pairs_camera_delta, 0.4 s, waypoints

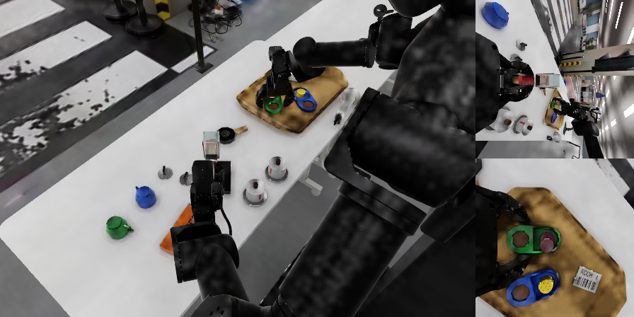R 139 -208 1323, -2 40 92, 100 -5 4, 83. L -78 28 965, 0 -51 86, 100 0 -1, 24. Camera 918, 0 -62 -79

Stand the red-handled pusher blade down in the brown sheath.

R: position x=+0 y=+0 z=+0 grip=+1 | L: rotation rx=+0.0 ry=+0.1 rz=+0.0 grip=-2
